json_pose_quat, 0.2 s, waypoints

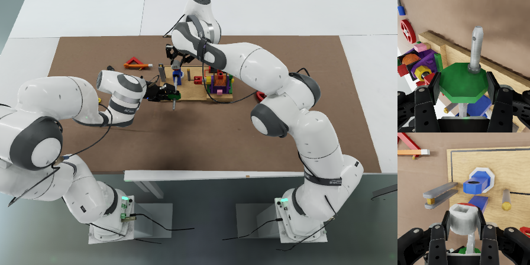R 590 125 152, -1 36 -93, -2 -93 -36, 40. L 448 138 98, 25 -69 -68, 2 70 -71, 61. Camera -179 1 1049, 42 2 -91, 0 -100 -2
{"right": {"position": [0.590, 0.125, 0.152], "rotation": [0.182, -0.983, 0.010, 0.006], "gripper": 0.040}, "left": {"position": [0.448, 0.138, 0.098], "rotation": [0.119, -0.037, 0.915, -0.383], "gripper": 0.061}}

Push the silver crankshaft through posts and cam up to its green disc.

{"right": {"position": [0.597, 0.126, 0.147], "rotation": [0.169, -0.986, 0.010, -0.002], "gripper": 0.000}, "left": {"position": [0.447, 0.138, 0.098], "rotation": [0.120, -0.037, 0.916, -0.381], "gripper": 0.020}}
